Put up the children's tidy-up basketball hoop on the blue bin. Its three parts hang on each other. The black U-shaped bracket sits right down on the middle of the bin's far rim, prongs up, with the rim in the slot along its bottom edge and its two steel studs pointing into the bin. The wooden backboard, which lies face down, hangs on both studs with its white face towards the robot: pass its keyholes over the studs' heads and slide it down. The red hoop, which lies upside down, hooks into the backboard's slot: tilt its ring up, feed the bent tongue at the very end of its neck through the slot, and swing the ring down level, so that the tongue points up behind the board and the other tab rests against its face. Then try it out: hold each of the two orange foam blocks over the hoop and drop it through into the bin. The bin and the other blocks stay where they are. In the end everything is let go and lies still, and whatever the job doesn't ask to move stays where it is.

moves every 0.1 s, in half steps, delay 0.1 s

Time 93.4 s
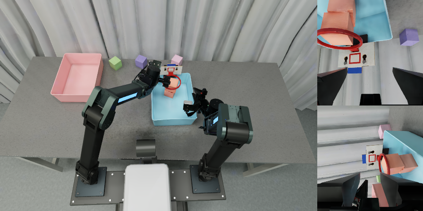C561 R550688380463513592497599485038 L505701406525551582405496532086

hold
hold
hold
hold
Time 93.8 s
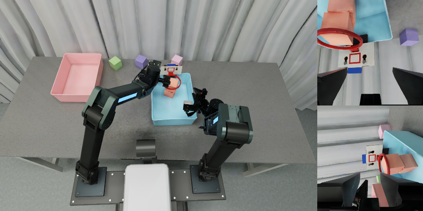C561 R550688380463513592497599485038 L505701406525551582405496532086

done
